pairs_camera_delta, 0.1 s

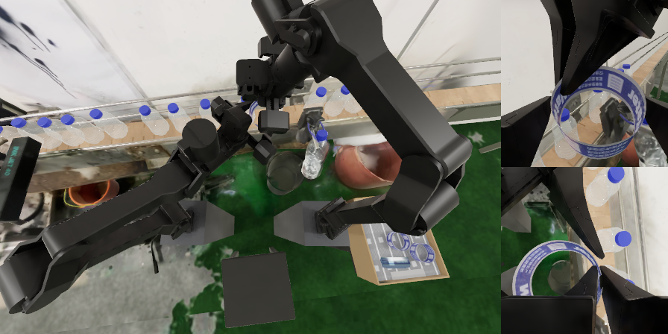R 26 -160 447, -31 3 95, 0 -100 3, 1. L 31 -129 456, 70 -64 31, 70 69 -17, 77. Camera 635, -2 -31 -95

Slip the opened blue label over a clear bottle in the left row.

R: grip=-1 | L: position x=+1 y=+0 z=+0 rotation rx=+0.0 ry=+0.1 rz=+0.1 grip=-5
